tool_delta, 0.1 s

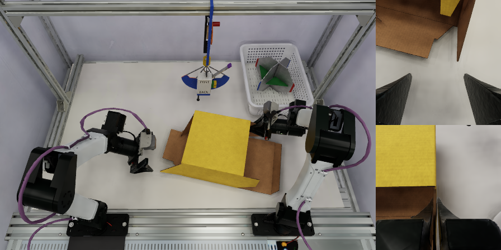R 224 884 515, -96 17 24, 24 1 97, 3. L -138 892 393, 82 57 2, 3 -2 -100, 83. Camera 954, -1 86 51, 100 1 0

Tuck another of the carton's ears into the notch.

R495500501501498501497 L517508529499500501501
